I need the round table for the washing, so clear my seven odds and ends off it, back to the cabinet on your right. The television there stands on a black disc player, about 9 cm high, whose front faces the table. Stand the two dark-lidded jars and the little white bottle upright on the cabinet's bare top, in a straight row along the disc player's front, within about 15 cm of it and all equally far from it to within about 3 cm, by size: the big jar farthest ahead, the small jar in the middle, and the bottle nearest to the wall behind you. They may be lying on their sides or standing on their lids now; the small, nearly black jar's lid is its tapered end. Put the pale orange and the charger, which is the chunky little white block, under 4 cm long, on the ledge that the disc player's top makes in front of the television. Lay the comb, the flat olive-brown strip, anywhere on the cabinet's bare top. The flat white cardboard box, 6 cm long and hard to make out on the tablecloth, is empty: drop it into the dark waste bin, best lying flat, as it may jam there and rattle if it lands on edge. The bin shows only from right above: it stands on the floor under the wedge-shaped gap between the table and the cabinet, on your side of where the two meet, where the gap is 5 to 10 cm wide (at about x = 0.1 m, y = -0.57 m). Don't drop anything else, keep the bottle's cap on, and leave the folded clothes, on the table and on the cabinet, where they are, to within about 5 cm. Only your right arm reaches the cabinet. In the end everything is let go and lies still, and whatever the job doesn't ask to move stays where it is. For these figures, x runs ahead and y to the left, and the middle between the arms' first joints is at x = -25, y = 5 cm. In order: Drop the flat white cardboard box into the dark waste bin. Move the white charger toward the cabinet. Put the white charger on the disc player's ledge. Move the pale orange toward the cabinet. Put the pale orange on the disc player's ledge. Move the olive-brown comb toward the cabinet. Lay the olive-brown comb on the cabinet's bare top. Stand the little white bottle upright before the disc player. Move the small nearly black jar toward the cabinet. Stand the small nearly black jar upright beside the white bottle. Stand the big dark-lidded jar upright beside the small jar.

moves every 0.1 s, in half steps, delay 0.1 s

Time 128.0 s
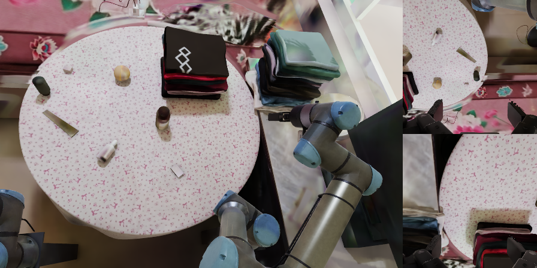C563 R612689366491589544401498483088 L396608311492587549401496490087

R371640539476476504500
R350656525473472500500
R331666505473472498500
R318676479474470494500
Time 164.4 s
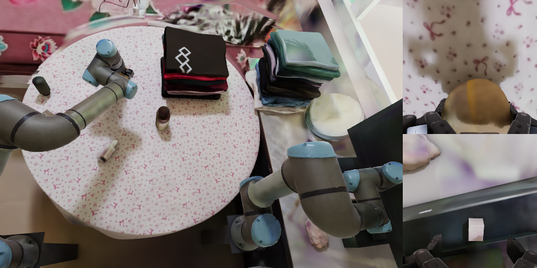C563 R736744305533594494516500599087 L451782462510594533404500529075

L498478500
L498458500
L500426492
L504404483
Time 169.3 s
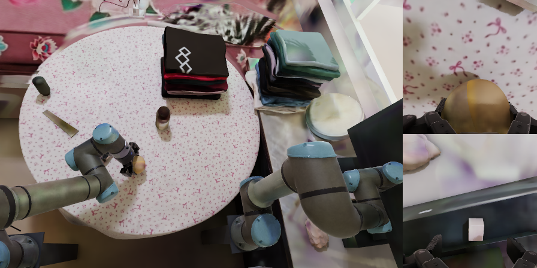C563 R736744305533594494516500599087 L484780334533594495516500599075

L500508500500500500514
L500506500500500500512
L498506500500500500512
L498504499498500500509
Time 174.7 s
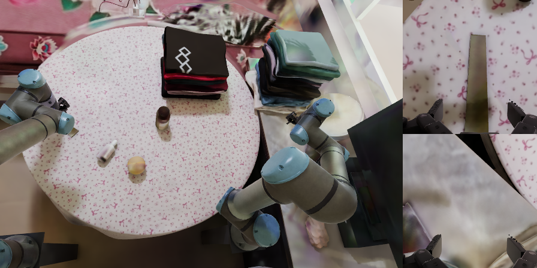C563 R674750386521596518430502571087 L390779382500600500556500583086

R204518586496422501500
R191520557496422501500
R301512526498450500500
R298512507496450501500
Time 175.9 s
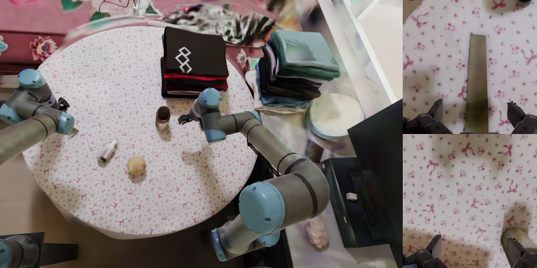C563 R535760385492598519410501455087 L390779382500600500556500583086

R308516350498442499500
R335516350498446499500
R361512354498452499500
R386512365498458499500
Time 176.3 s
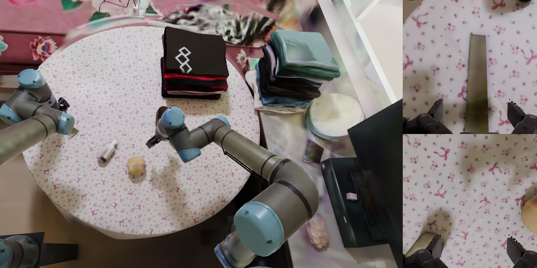C563 R501762358487598513432501427087 L390779382500600500556500583086

R408510382498466500500
R430508403498470500500
R452506427498478500500
R471502457500486500500
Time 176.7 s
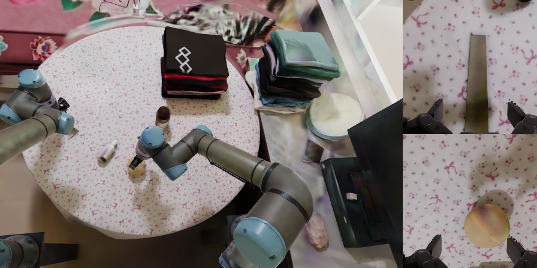C563 R486764338485598509449500414087 L390779382500600500556500583086

R488500482
R495500497
hold
hold
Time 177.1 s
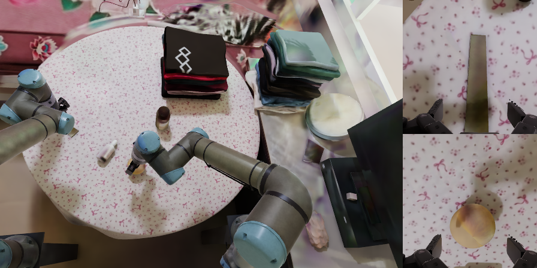C563 R483765334485598508453500412087 L390779382500600500556500583086

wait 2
R499508502
R499520502500502500500
R499528502
R500532500
R500530500
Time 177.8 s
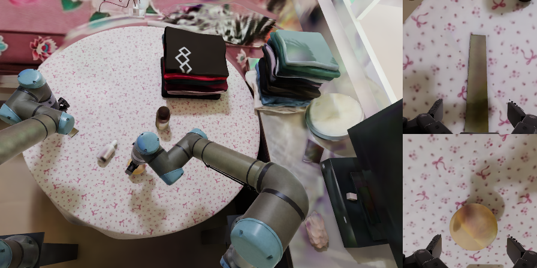C563 R483768334485598509452500412087 L390779382500600500556500583086

R500530498
R500530500
R500530500
R500532500
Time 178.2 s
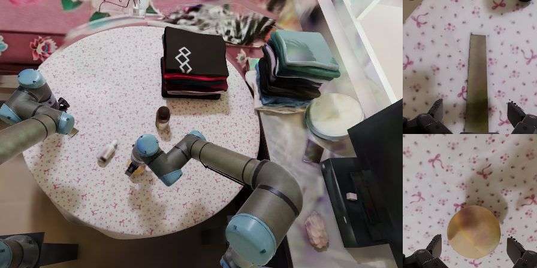C563 R482773335485598509452500412087 L390779382500600500556500583086

R500530500
R500532500
R500530500
R500528498
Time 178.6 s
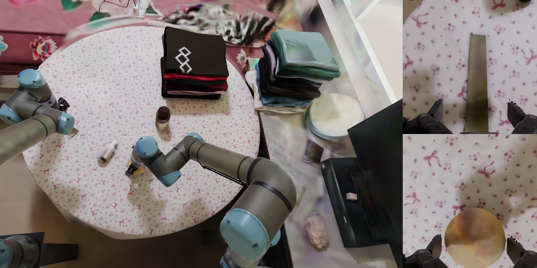C563 R482778335485598509452500412087 L390779382500600500556500583086

R500524498
R501518498
R502514500
R502508500
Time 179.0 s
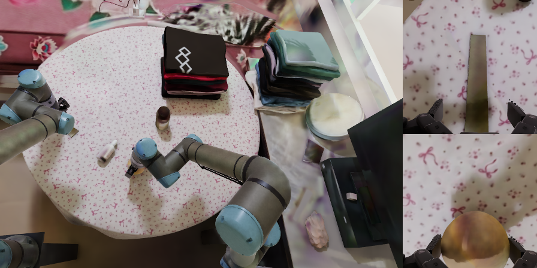C563 R481782335485598509452500412087 L390779382500600500556500583086

R502506500
R502504500500500500460
R502504500500500500460
R502502500500500500460
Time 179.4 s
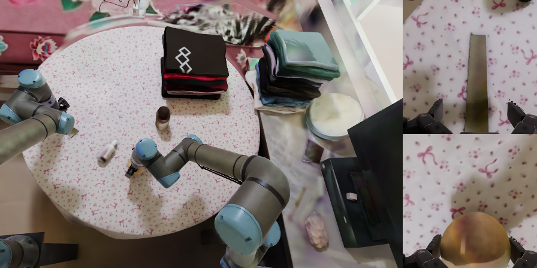C563 R481782335484598509452500412083 L390779382500600500556500583086

R503502497498500499460
R503498497498500499460
R503494497498500499460
R502476500
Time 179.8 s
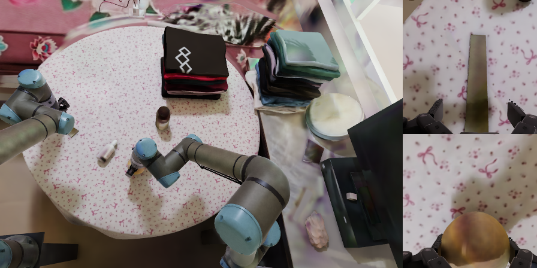C563 R481782335485599508452500412079 L390779382500600500556500583086

R500458500
R509428504
R520412506
R533412511
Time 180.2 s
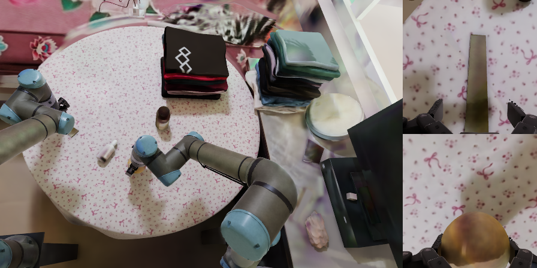C563 R482776334485599508452500412079 L390779382500600500556500583086

R540424513
R529458510
R515482503
hold
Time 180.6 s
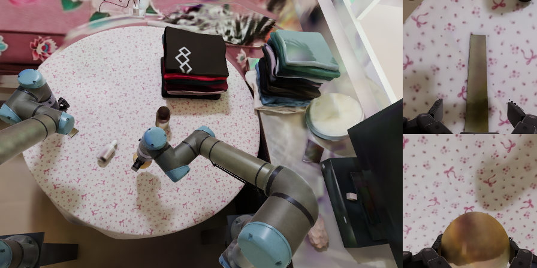C563 R488763336485599508452500412079 L390779382500600500556500583086

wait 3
R503498505500502500490
R514498523500506500490
R528496549500512500490
R547494577502520500490
R567490599502526500490
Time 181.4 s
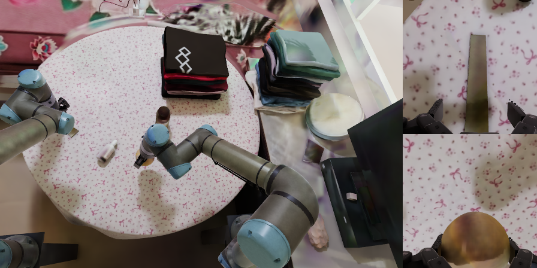C563 R491763341486599508449500414079 L390779382500600500556500583086

R588490619502532500490
R610488634500536502490
R633488645500542502490
R659484650500548502490
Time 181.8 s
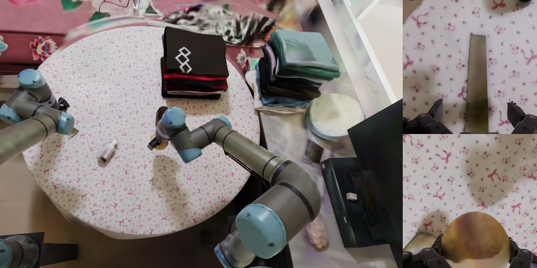C563 R508761363487599512432500426079 L390779382500600500556500583086

R683486648500552500490
R707484644500554500490
R730484637500556500490
R753482621500560500490
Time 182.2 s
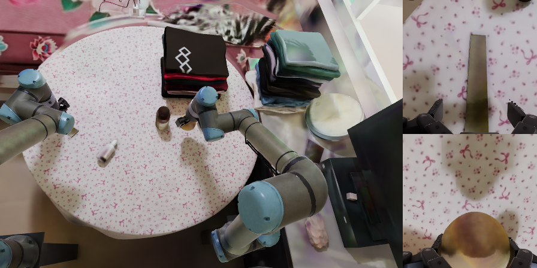C563 R541759389491599515413500451079 L390779382500600500556500583086

R770480601500562500490
R787480576500564500490
R798482551502566500490
R803482523501566498490
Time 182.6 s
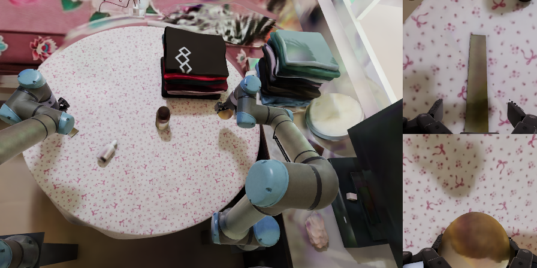C563 R583757405497599516401499483079 L390779382500600500556500583086

R805482494500566498490
R802482464500564500490
R795480437500566500490
R779480412502564500490
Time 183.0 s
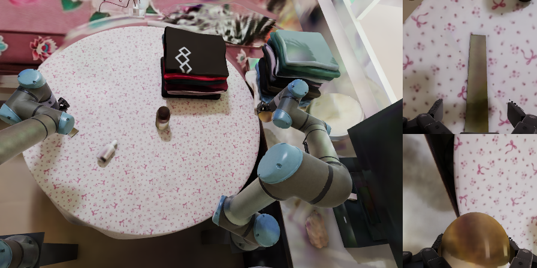C563 R645754404505599516404500529079 L390779382500600500556500583086

R762482389500562500490
R743484371500558500490
R721484357500556500490
R698484348500554500490
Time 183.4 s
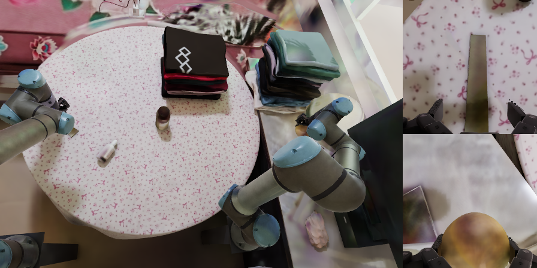C563 R691751384510599513422500563079 L390779382500600500556500583086

R673484346500552500490
R649486348500546500490
R624486356500542498490
R602488367500536498490
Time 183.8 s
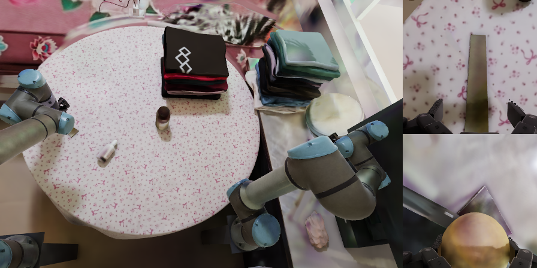C563 R722749356514599509445500584079 L390779382500600500556500583086

R582488384500530498490
R562490405500524500490
R543492430500518500490
R525494457500512500490
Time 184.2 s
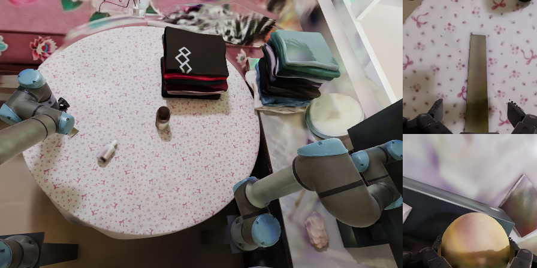C563 R735748336516599506461500592079 L390779382500600500556500583086

R512496481
R505496495
hold
hold
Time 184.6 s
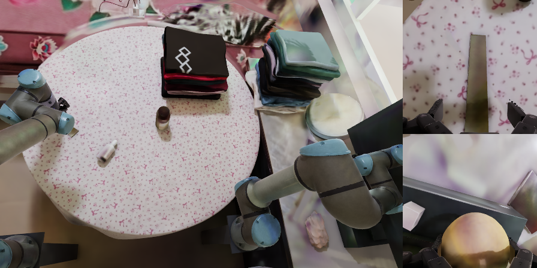C563 R738747333516599506465500594079 L390779382500600500556500583086

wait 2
R504506499
R506512499
R510518500
R508520500
R506522501
R506520501
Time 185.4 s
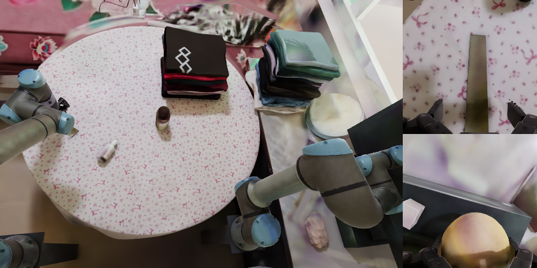C563 R740750333516598506465500594079 L390779382500600500556500583086

R504518501
R504514499
R502508500500498500514
R500506500500498500509
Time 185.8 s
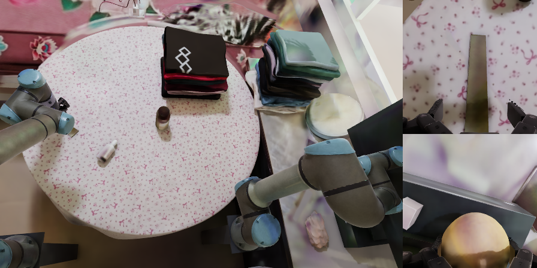C563 R741752333516598506465500594079 L390779382500600500556500583086

R498506500500500500509
R498506500500500500508
R485480499
R473450498
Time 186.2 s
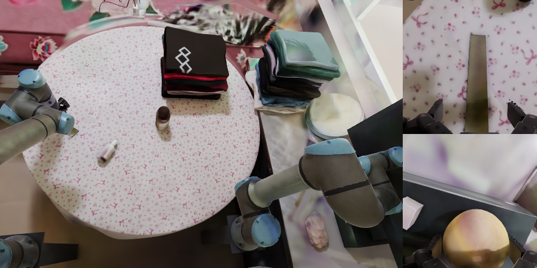C563 R741752332517598506465500594088 L390779382500600500556500583086

R456414496
R450396495
R452400497
R458412498
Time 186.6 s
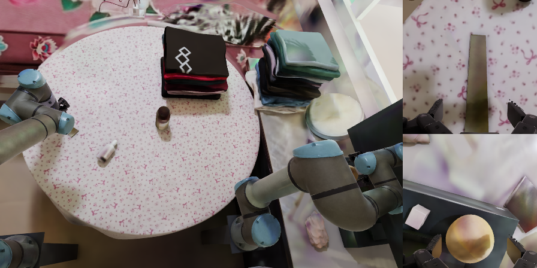C563 R733738332516599506464500593088 L390779382500600500556500583086

R479452499
R492476500
hold
hold
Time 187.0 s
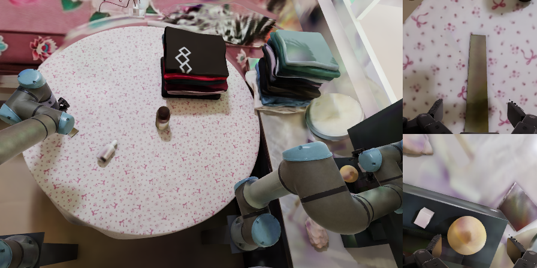C563 R729730331517598506464500593088 L390779382500600500556500583086

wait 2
L499508506
L499516513
L500522510500500500474
L501520506500500500474
L500520500500500500475
L500520500500500500489
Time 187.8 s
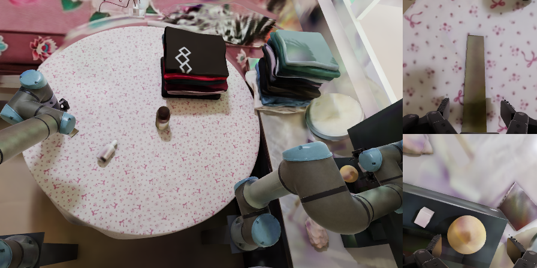C563 R729729331517598506464500593088 L390782383500600500556500583066

L500520498
L500520500
L500518500
L500514500
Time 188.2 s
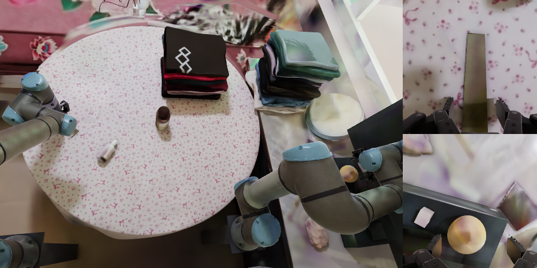C563 R729729331517598506464500593088 L390786383500600500556500583060

L500508498
L500504498
L500504500500500500460
L500504500500500500460
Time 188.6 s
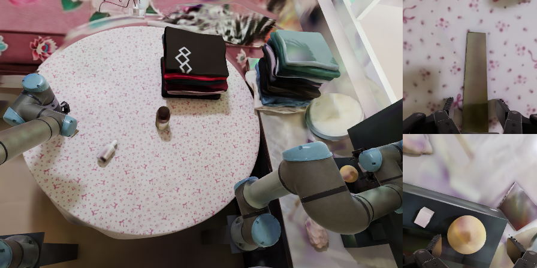C563 R729729331517598506464500593088 L390787383500600500556500583060

L500502500500500500460
L500500498500500500460
L500498500500500500464
L500496500500500500464
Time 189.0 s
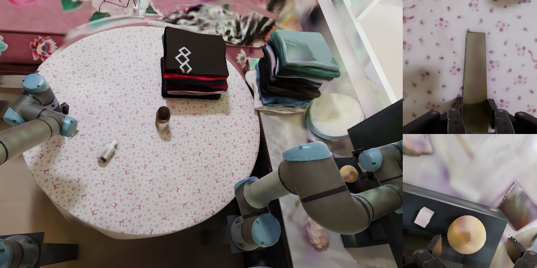C563 R729729331517598506464500593088 L390787383500600500556500583035

L500472500500500500464
L500446500
L510408498
L519390495
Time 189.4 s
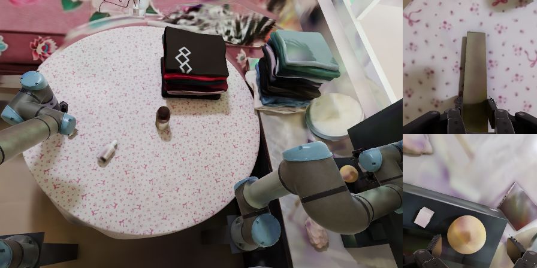C563 R729729331517598506464500593088 L390782383500600500556501583035

L540376488
L552378484
L561394479
L559410480
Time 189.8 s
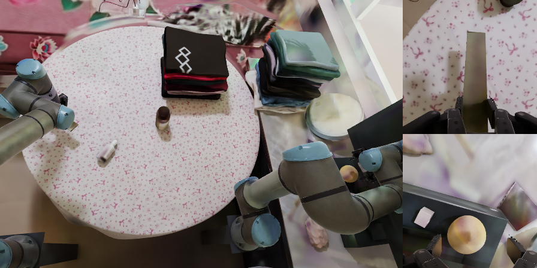C563 R729729331517598506464500593088 L397761380500600500556500583035

L538448487
L518474496
L502496501
hold
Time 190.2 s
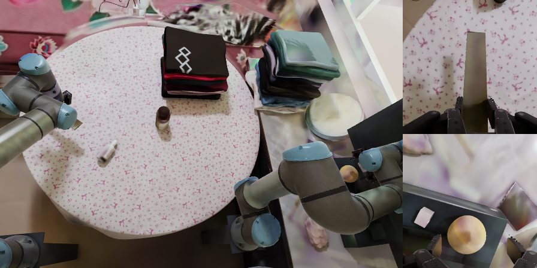C563 R729729331517598506464500593088 L402753378500600500556500583035

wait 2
L517502502500506500490
L564514501500518500490
L629532496500538500490
L694550485500556500490
L740562464500570500490
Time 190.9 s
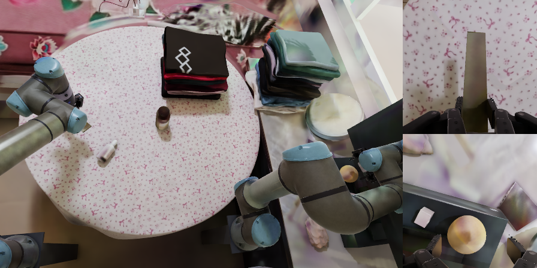C563 R729729331517598506464500593088 L417756378500600500567500574035

L770572434500576500490
L777578404500580500490
L767580377500580500490
L741576363500576500490
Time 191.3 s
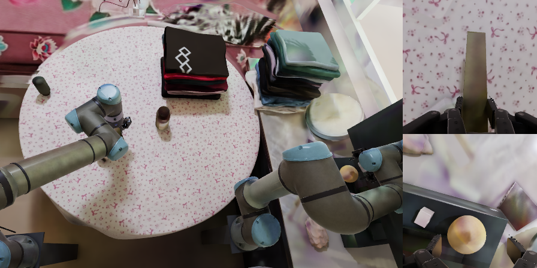C563 R729729331517598506464500593088 L464768365500600500594500535035

L702568362500568500490
L653554382500552500490
L594536420500534500490
L541518464500514500490
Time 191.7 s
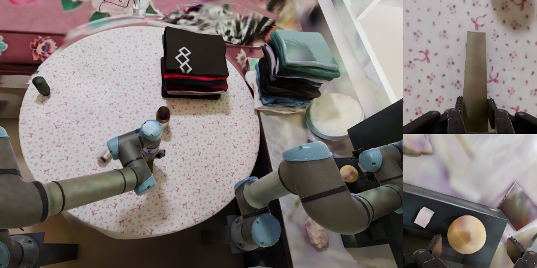C563 R729729331517598506464500593088 L498779342500600500600500497035

L510506489
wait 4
L498508500
L498516500499500502490
L498520500
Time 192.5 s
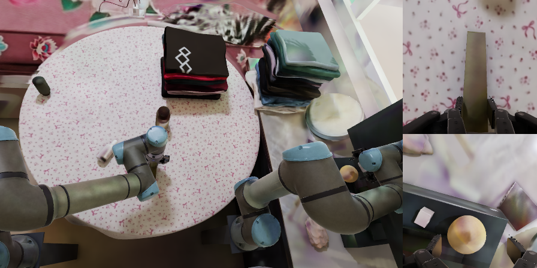C563 R729729331517598506464500593088 L501781339500600500600500493035

L500520500
L500518500
L498520500
L498516500
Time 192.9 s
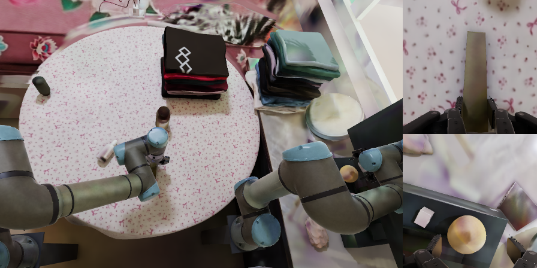C563 R729729331517598506464500593088 L501784339499600500600501493035

L498512500
L498506500500500500525
L498506500500500500525
L498504500500500500525
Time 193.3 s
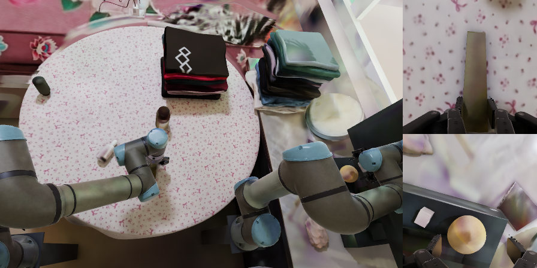C563 R729729331517598506464500593088 L501786339499600500600500493038

L500502500500500500520
L498478500500500500508
L499454502
L494420508500500500527
